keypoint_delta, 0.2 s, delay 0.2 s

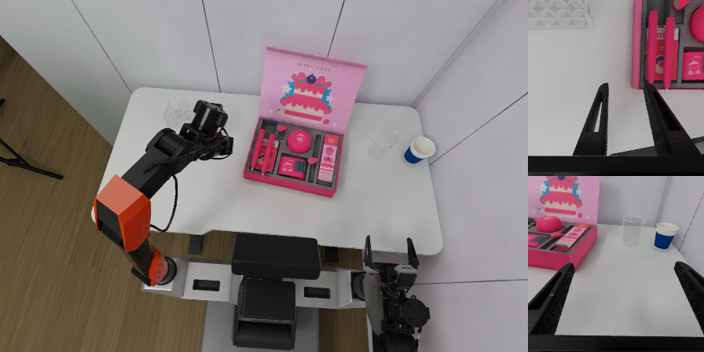R 355 758 126, 7 -4 100, 99 -8 -7, 100. L -107 688 392, 19 78 60, 98 -9 -20, 34. Camera 907, 2 92 39, 100 -2 0

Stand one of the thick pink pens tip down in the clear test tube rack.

L552535530486516485495511484
